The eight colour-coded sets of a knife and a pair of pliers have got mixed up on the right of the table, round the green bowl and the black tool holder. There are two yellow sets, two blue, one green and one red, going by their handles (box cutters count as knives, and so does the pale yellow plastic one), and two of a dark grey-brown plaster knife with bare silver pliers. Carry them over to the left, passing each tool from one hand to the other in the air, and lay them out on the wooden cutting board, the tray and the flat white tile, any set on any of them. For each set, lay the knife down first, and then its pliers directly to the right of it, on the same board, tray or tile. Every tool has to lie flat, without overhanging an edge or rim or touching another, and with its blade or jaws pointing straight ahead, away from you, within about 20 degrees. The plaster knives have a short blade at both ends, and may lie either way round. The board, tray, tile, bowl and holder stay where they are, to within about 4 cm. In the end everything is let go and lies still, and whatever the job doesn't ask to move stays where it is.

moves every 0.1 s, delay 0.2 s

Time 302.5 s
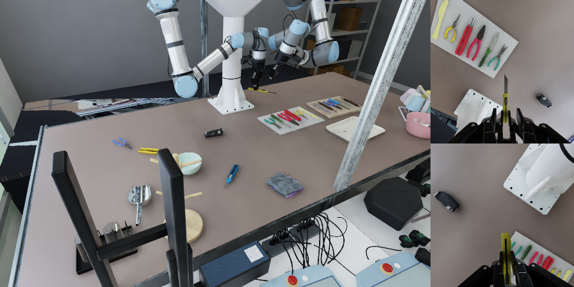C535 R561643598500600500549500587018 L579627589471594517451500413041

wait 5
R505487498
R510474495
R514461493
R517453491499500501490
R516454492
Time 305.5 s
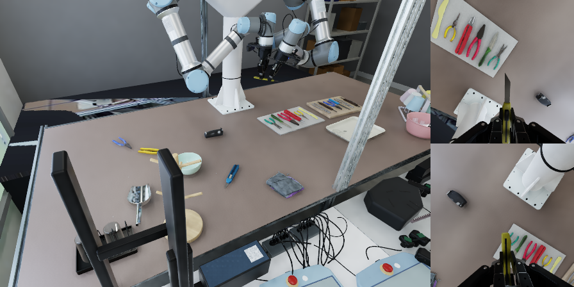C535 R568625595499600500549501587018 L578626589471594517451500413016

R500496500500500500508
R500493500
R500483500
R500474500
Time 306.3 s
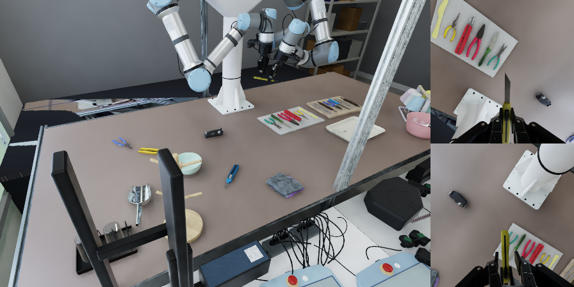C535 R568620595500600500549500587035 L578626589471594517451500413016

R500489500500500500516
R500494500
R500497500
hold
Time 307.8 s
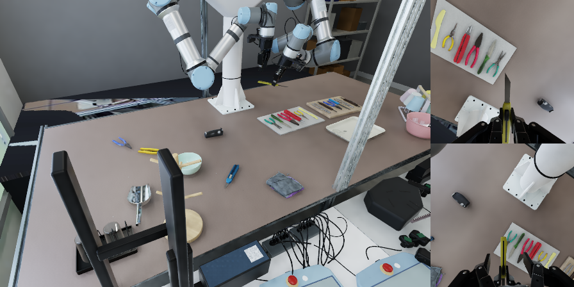C535 R568614595500600499549501587067 L586633583473595518447501415016

L598554456499511497490
L615558458499513497490
L595547467500510497490
L617553469500512498490
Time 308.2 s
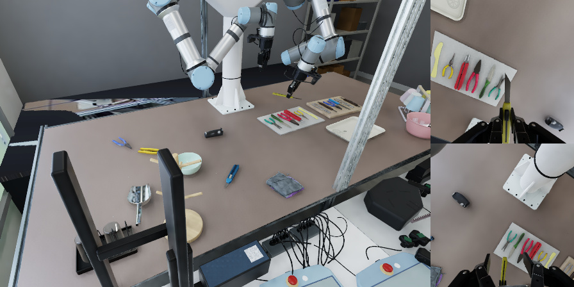C535 R568614595500600500549500587067 L607646571478595519439502421016

L636556475501513498490
L612545482501511499490
L632548488501512499490
L599535494501509500490
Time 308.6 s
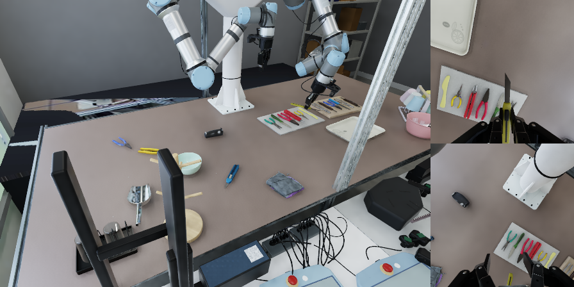C535 R568614595500600500549500587067 L634659562482596522431503427016

L620539501501510500490
L639542510501511501490
L615534511501509501490
L630535520501510502490
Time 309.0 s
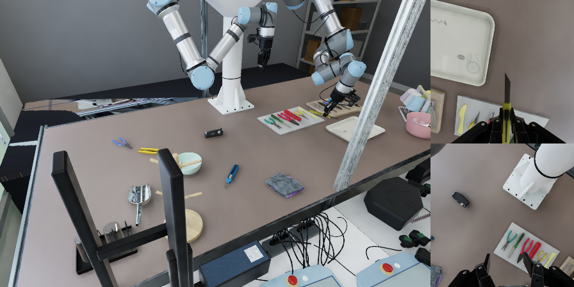C535 R568614595500600500549500587067 L661670560484596524425504434016

L636534530501511503490
L608526527501508503490
L614526535501509503490
L612524542501508504490
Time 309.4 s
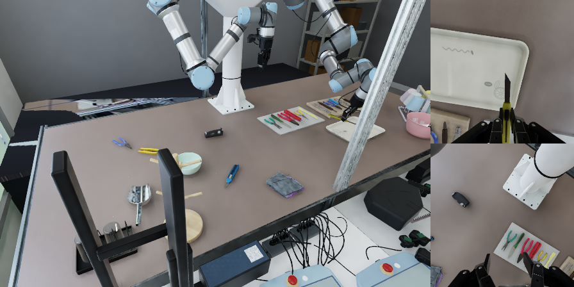C535 R568614595500600500549500587067 L692679564485595527420504441016

L612523547501509504490
L605521549501508504490
L589517545501507504490
L566512536500505503490
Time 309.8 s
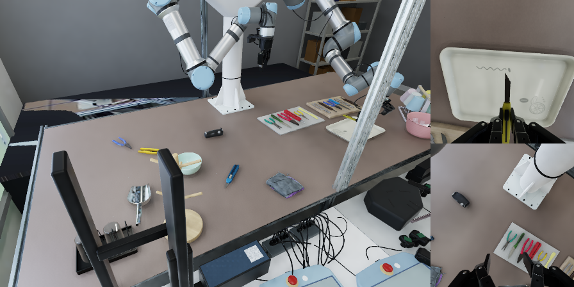C535 R568614595500600500549500587067 L719685573484594529415502447016

L543507524500503502490
L525503515
L513501508
L507500504
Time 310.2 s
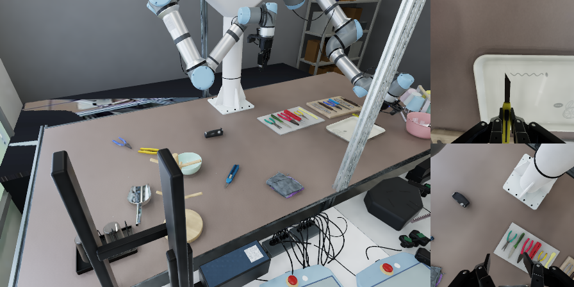C535 R568614595500600500549500587067 L736688581483594530413500451016

L504500502
L503499500
L502499500
L502499500
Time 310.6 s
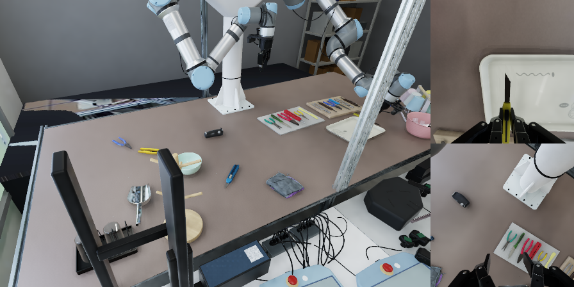C535 R568614595500600500549501587067 L738689583483594530413500451016

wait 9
R499503498
R498511491
R495524480500498500500
R491540466
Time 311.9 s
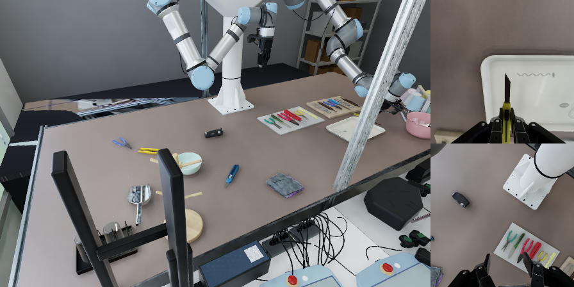C535 R568614595500600500549501587067 L739688583483594530413500451016

R485556451500496501500
R476572436499495501500
R464585421499494501500
R449595408499493501500
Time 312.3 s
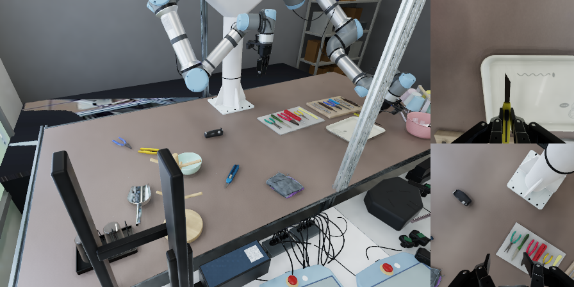C535 R566623588499600500548501588067 L739688583483594530413500451016

R456575425500494501500
R442578417500494501500
R426581410500493501500
R437564427500495500500
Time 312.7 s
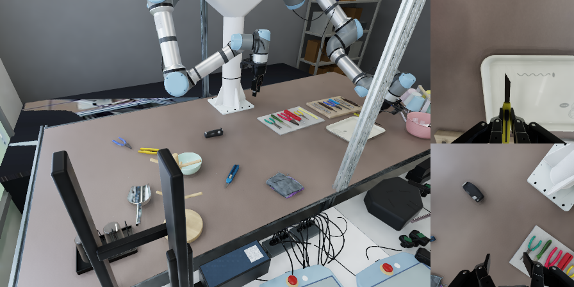C535 R556643570498600499543502590067 L739688583483594530413500451016

R417570418500494500500
R435550439500495500500
R413557429500494500500
R388561422500493500500
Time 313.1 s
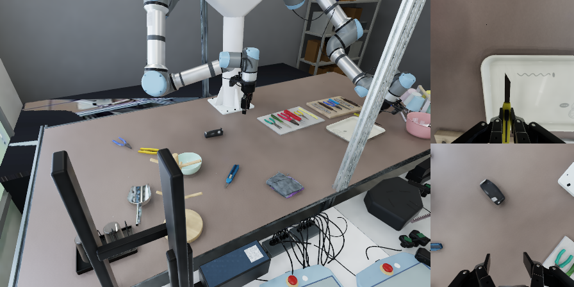C535 R540661551498600499538502592067 L739688583483594530413500451016

R405549436500495500500
R381550432500494500500
R409535451500496500500
R385536448501494500500
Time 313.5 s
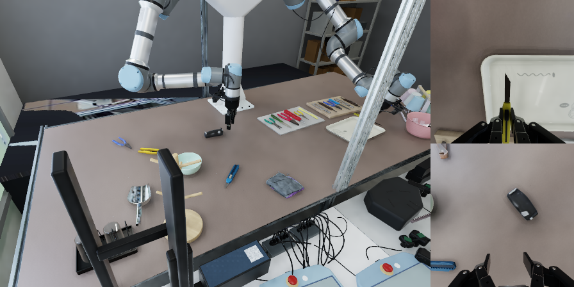C535 R517675534498600499534502594067 L739688583483594530413500451016

R363534449501494500500
R386526460501495499500
R367523464500494499500
R401515476500496499500
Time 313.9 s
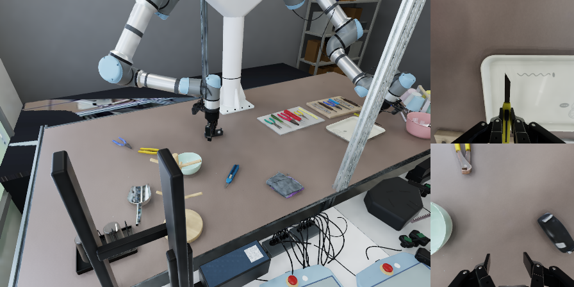C535 R490684522497600499529501596067 L739688583483594530413500451016

R384512480500495499500
R370508486500494499500
R394505491500495499500
R384502497501495499500
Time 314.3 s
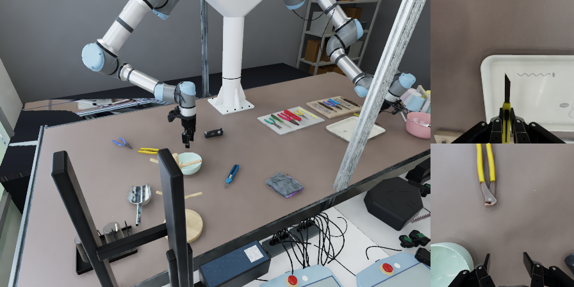C535 R462689515498600499525501597067 L739688583483594530413500451016

R385498503501495499500
R384495509501495499500
R391493513500496499500
R407492514500496499500
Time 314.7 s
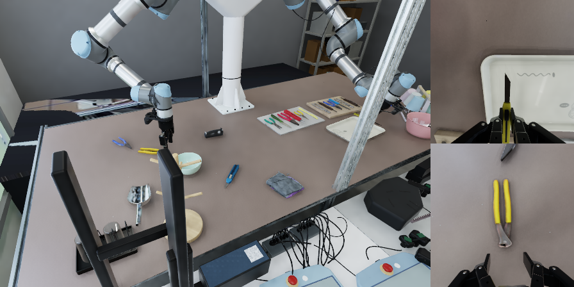C535 R434690514499600500521500598067 L739688583483594530413500451016

R431493513
R456495509
R475497505
R487498503
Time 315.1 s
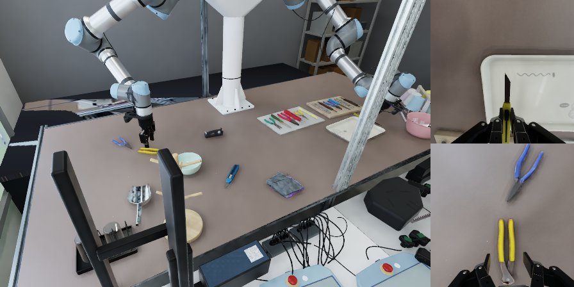C535 R411688517499600500518500598067 L739688583483594530413500451016

R494499501
R497499500
hold
hold
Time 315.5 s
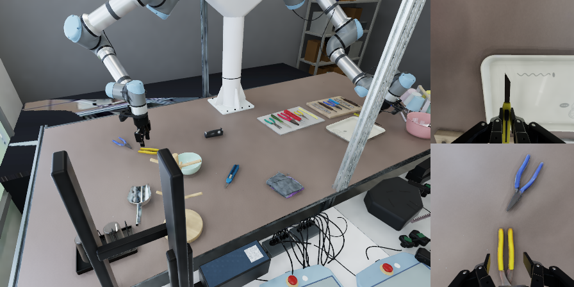C535 R406688519500600500517500599067 L739688583483594530413500451016

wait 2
R501506500 L500503500
R501512500 L500507500
R501517501 L500510500
R502521501 L499512500
R503523501 L499513500
R503521501 L499511500
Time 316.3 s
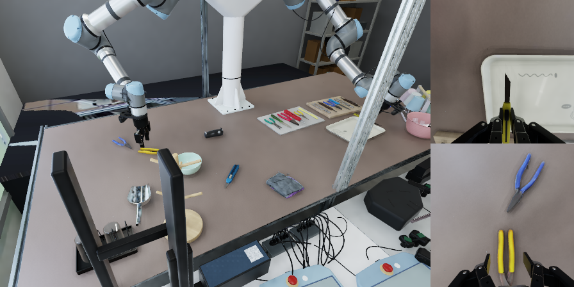C535 R406690519500600500517500599067 L739690583483594530413500451016

R503519500 L499514500
R502518500 L499517500
R502517500 L498520500500499500490
R502513500 L498516500
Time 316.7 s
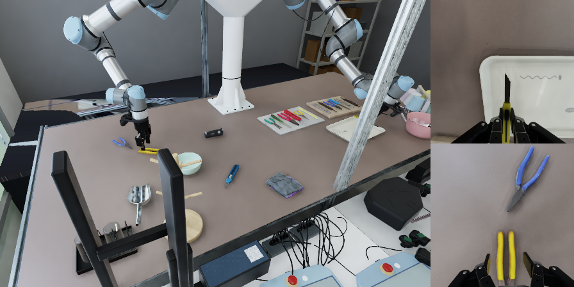C535 R406695519500600500517500599067 L739693584483594530413500451016

R502512500 L498514499
R502511500 L498512499
R502509500 L499510499
R502508500 L499508499
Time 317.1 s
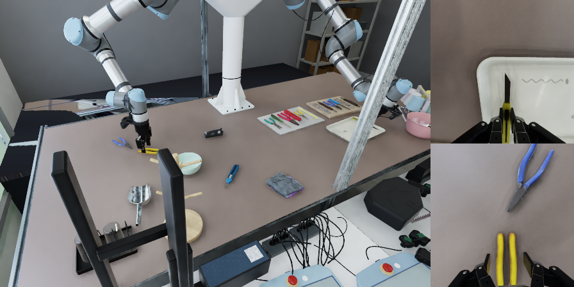C535 R406698519500600500517500599067 L739697584483594530413500450016

R502506500500501500460 L499505499500500500514
R502504500500501500460 L499503498500500500510
R502502499500501500460 L499501498500500500510
R502500499 L499501498500500500510
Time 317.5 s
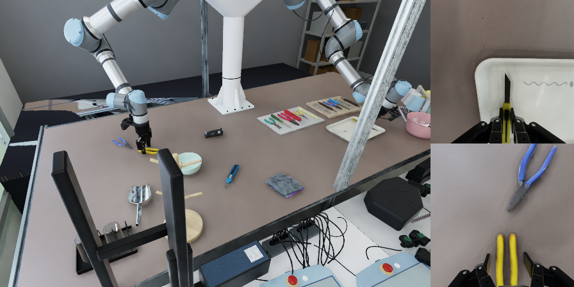C535 R406700519500600500517500598067 L739699584483594530413500450016

R502499499500500499460 L499500499500500500508
R501499500500500500460
R501497500500500500460 L499497499
R501495500500500500460 L499494499
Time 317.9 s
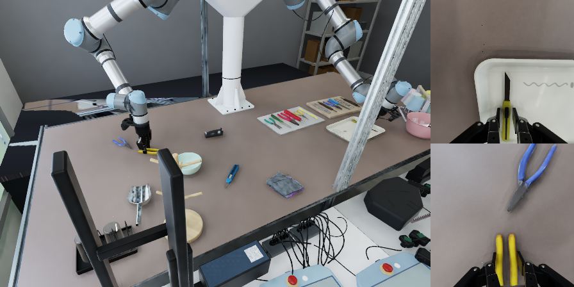C535 R406700519500600500518500598043 L739699584483594530413500450026

R501484500 L499483499
R501474500 L500473500
R502466501 L498466500500500500540
R504460501 L496463500499500500540
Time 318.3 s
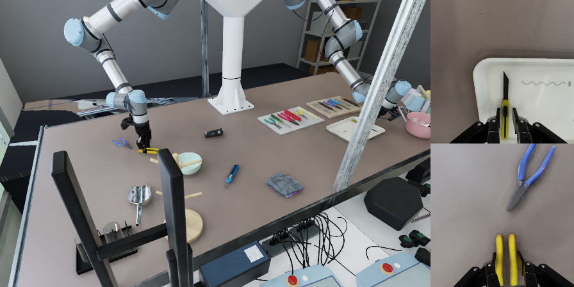C535 R406699519500600500518500598043 L739698584483594530413500450026

R511458505 L493464500499500500540
R517457508 L491464500499500500540
R516467508 L493473500500500500529
R512477506 L495481500500500500513
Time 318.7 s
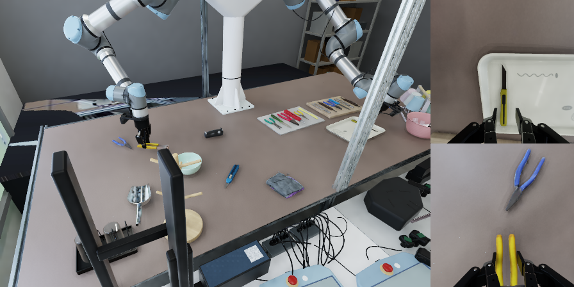C535 R407690519500600500518500598043 L737690583483594530413500450046

R507486504 L498488500
R504493502 L500493500
R502496501 L501496500
R502498501 L501497500
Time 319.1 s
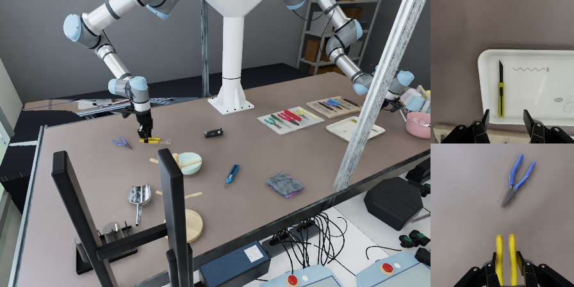C535 R410684521500600500518500598043 L736685584483594530413500450066

L501498500
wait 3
R505501499
R518503497
R539506493500501500490
R566509490499503501490
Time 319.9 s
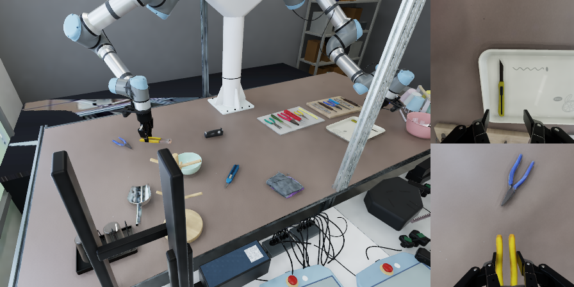C535 R411683521500600500518500598043 L736684584483594530413500450066

R594511490499504501490
R622511494499505501490
R602509497499504501490
R620506505499505501490
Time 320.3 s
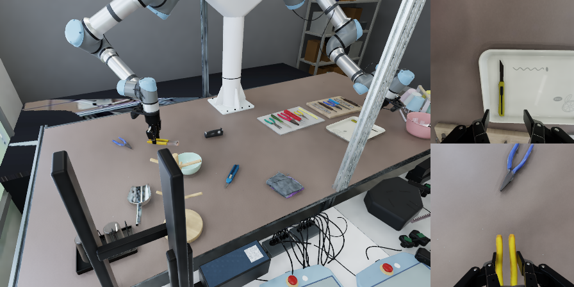C535 R424685519499600500520500598043 L736684584483594530413500450066

R638502516499506501490
R613500516500505501490
R634494529500506501490
R599494525500505500490
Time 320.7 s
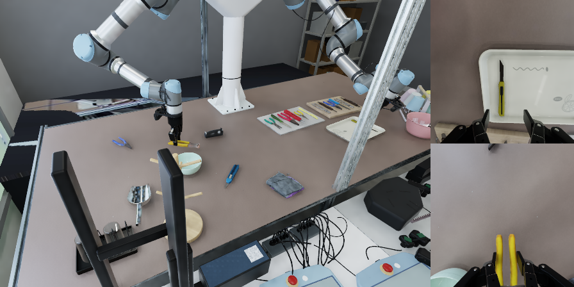C535 R453687519498600499524501597043 L736684584483594530413500450066

R621486539499506500490
R640477557499507500490
R616479550499506500490
R630468568499507500490
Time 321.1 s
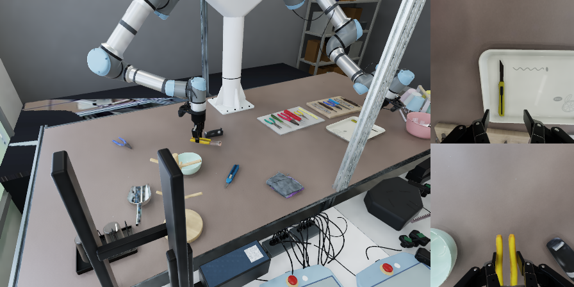C535 R481686525497600499529501596043 L736684584483594530413500450066

R595474553500505500490
R607462570500506499490
R580469555500505499490
R593456573500506499490
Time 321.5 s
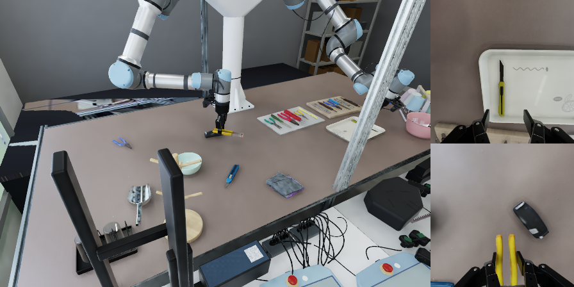C535 R510680538497600499534502594043 L736684584483594530413500450066

R600443588500507499490
R581451574500506499490
R583440585500506499490
R577433590500507499490
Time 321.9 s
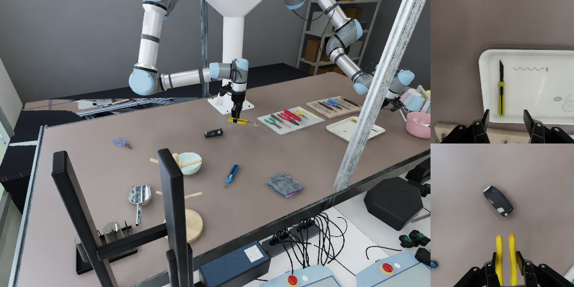C535 R533670555498600499539502592043 L736684584483594530413500450066

R559445572500505499490
R555439576500506499490
R548438573501506498490
R542437571501505498490
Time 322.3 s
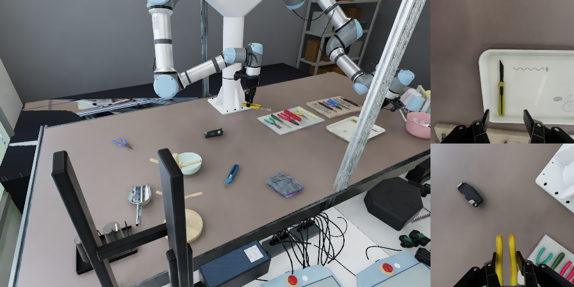C535 R551656574498600499544501590043 L736684584483594530413500450066

R535442563501505498490
R525454548500504499490
R516469532
R510481519
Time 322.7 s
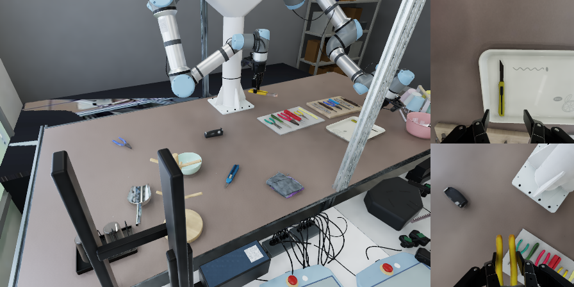C535 R561642591499600500548500588043 L736684584483594530413500450066

R505490510
R503494505
R502497502
R502498501
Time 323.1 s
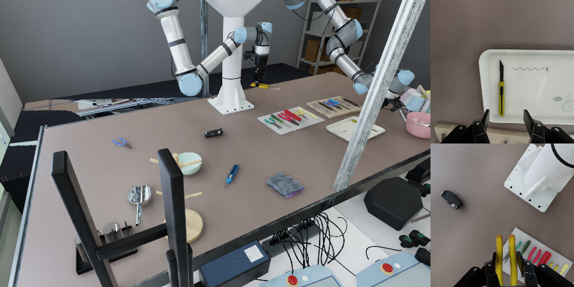C535 R564636596500600500549500587043 L736684584483594530413500450066

R502498501
R502499501
hold
L496499498
L485497491500499499500
L468494482500497499500
L445490470499496498500
L420484460499494497500
L396479453499492496500
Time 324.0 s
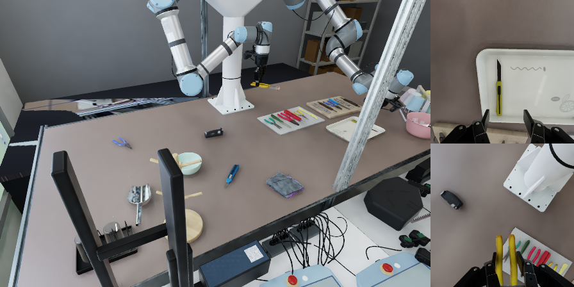C535 R565636597500600500549500587043 L733684582483594530414501449066

L373473450499490496500
L396477461499492496500
L381472464498491497500
L366466469498490497500
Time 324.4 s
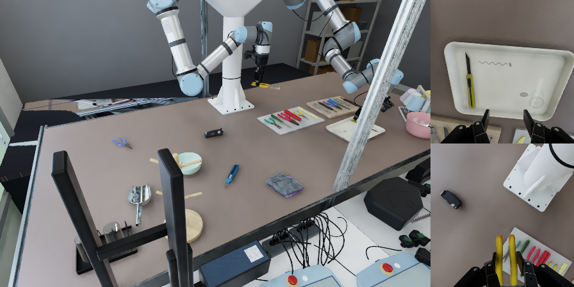C535 R565636597500600500549500587043 L711680572484595528417503444066

L391472477498492498500
L372464481498490498500
L357457489498488499500
L384464494499490499500
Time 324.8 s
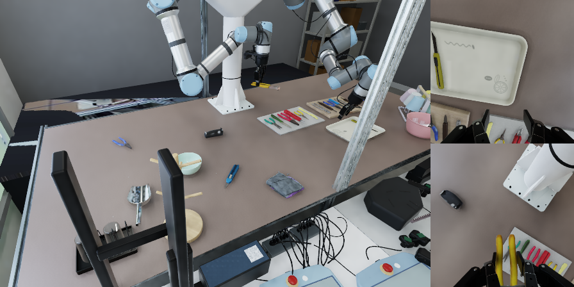C535 R565636597500600500549500587043 L682673564485595526422504438066

L368456501499488500500
L403466504499492500500
L387458512499490501500
L375449521499488502500
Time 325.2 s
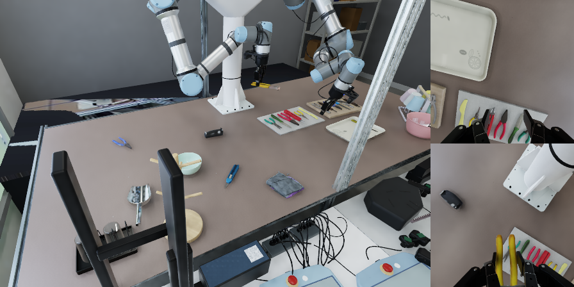C535 R565636597500600500549500587043 L652664563483596523428504431066

L397457519499490502500
L388450528499488502500
L387445536500488503500
L411455531500490502500
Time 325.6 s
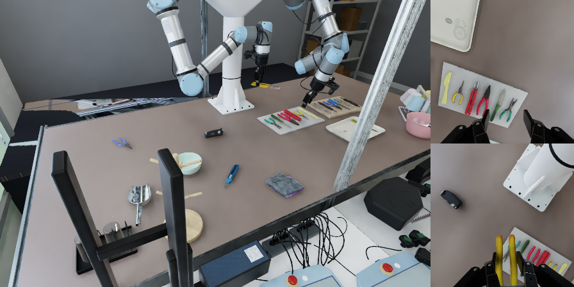C535 R565636597500600500549500587043 L625654566480596521434503425066

L409451537500489503500
L414450542500489504500
L416448545501489504500
L424450546501490504500
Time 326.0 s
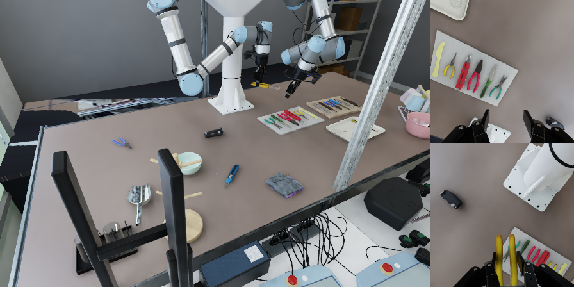C535 R565636597500600500549500587043 L602643574477595519441502419066

L437456541501491504500
L454467532501493503500
L471478521501496502500
L483487512
